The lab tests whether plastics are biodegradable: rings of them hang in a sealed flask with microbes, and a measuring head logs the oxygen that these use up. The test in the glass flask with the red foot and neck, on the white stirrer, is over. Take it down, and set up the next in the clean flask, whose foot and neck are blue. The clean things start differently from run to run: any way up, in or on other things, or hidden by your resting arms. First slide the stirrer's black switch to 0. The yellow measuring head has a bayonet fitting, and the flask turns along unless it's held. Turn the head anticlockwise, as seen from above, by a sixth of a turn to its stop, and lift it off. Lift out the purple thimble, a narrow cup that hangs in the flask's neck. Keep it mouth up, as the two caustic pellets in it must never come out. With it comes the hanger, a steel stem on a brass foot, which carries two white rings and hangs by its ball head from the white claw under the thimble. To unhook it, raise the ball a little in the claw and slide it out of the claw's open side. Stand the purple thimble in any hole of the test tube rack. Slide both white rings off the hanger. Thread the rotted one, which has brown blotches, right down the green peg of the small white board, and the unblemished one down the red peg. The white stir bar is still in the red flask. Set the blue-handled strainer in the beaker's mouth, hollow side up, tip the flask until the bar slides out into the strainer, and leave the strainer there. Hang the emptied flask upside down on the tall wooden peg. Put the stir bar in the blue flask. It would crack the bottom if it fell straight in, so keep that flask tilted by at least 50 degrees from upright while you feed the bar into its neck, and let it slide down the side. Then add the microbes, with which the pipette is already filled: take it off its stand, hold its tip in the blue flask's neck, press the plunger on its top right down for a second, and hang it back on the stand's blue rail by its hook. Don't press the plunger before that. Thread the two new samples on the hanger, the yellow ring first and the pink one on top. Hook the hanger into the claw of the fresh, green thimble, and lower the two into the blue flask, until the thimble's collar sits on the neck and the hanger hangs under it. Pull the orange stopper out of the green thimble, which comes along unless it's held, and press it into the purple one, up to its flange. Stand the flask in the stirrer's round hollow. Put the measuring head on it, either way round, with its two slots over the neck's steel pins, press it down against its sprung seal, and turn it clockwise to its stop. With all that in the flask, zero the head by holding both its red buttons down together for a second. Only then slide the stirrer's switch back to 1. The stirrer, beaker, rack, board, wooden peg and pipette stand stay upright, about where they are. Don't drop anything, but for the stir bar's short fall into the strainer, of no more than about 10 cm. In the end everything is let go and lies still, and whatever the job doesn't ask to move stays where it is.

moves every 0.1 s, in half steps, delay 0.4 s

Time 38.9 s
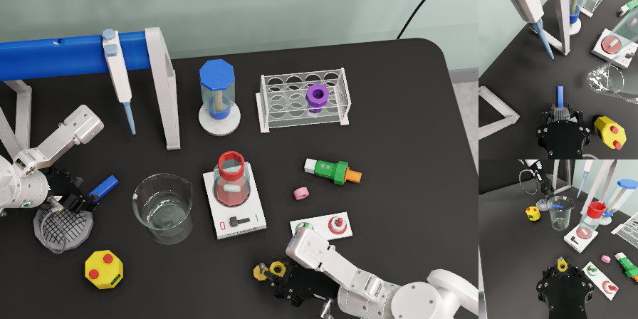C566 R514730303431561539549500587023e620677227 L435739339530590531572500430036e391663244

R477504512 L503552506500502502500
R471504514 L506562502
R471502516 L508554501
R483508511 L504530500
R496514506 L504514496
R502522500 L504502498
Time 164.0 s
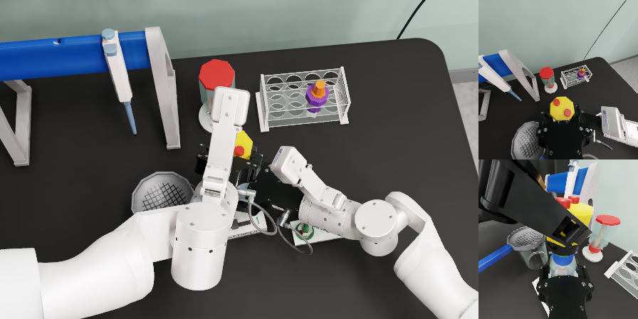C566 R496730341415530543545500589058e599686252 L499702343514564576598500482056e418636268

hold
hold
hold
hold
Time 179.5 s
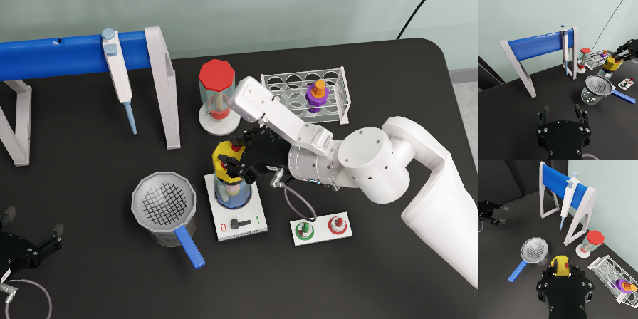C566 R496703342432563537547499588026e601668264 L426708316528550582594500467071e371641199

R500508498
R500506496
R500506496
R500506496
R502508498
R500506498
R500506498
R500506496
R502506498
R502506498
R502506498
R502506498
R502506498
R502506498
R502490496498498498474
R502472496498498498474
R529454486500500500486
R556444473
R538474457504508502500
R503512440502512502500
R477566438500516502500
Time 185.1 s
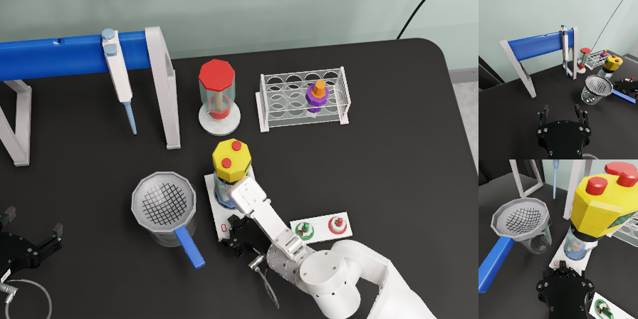C566 R497740326447564556573500568000e600688248 L426708316528550582594500467071e371641199

hold
hold
hold
R522490500502502500540
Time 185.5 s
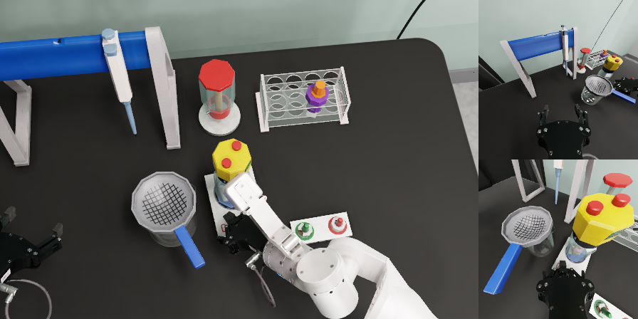C566 R496737326447564556573500569000e601687247 L426708316528550582594500467071e371641199

R542480501502504502540
R576462504506510504540
R600448504508512505540
R618442506508512505530
R620440506508512505517
R622440504510514505505
R622440502510512505500
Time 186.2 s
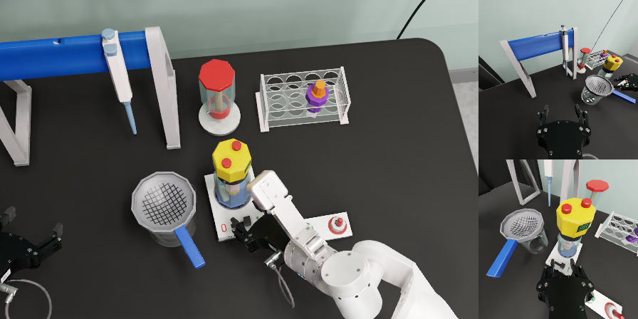C566 R509730326449560561577500564054e610681242 L426708316528550582594500467071e371641199

R620444502508512503500
R618446504508512503500
R588458501506508502500
R566474501504506500500
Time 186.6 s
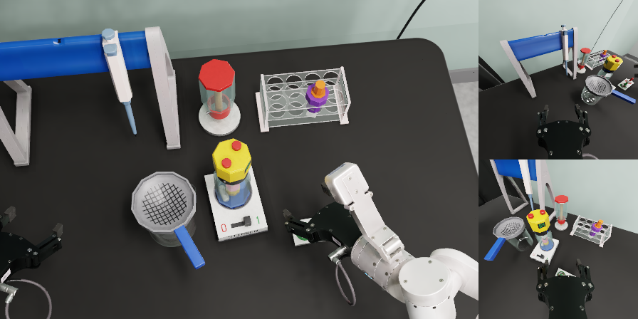C566 R533717328451554569582501557071e624665231 L426708316528550582594500467071e371641199

R530488500
R510498499
hold
hold
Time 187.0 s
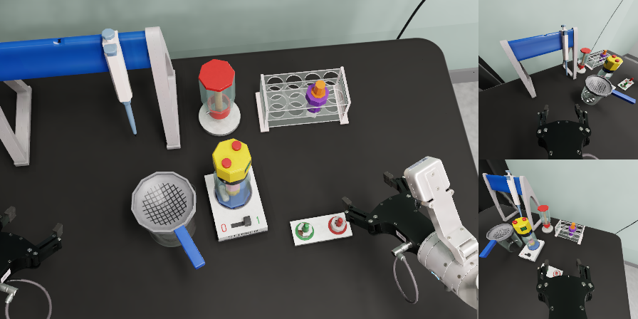C566 R552708328455549574586500552071e630648223 L426708316528550582594500467071e371641199

hold
hold
hold
hold
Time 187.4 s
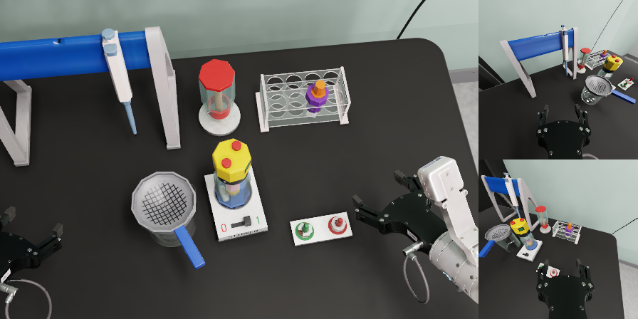C566 R553708328455549575586500551071e631645222 L426708316528550582594500467071e371641199

hold
hold
hold
hold
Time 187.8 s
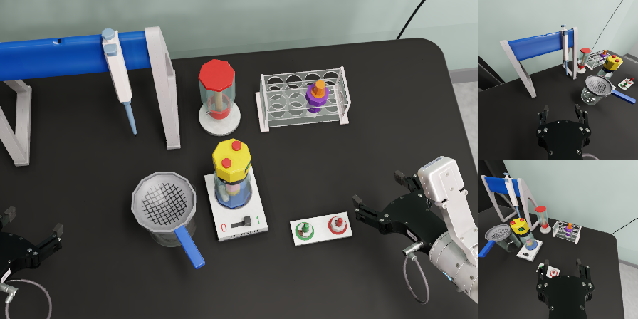C566 R553708328455549575586500551071e631645222 L426708316528550582594500467071e371641199

hold
hold
hold
hold
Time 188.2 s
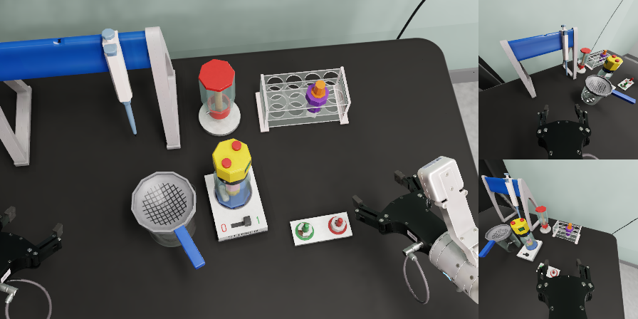C566 R553708328455549575586500551071e631645222 L426708316528550582594500467071e371641199

done
